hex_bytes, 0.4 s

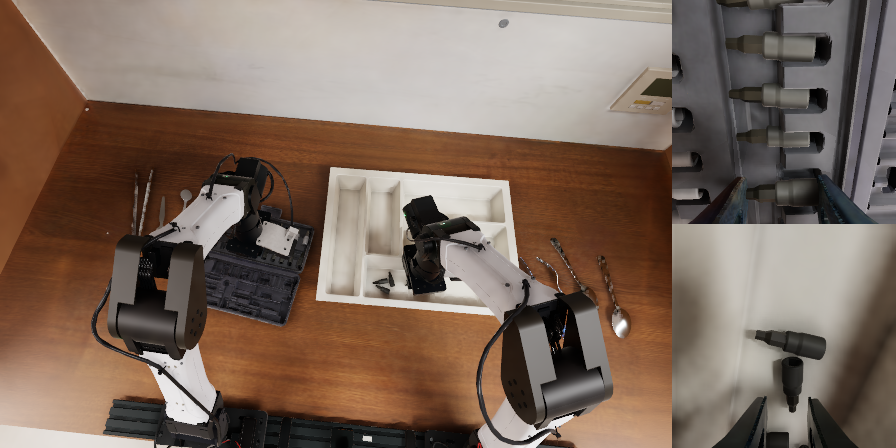R 186 808 248, -1 100 2, 14 2 -99, 21. L -167 810 323, -1 100 -1, -24 -1 -97, 34. Camera 845, 2 90 43, 100 -2 0

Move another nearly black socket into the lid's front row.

7FF8018547DE8187F9C887F7801827800800800B16
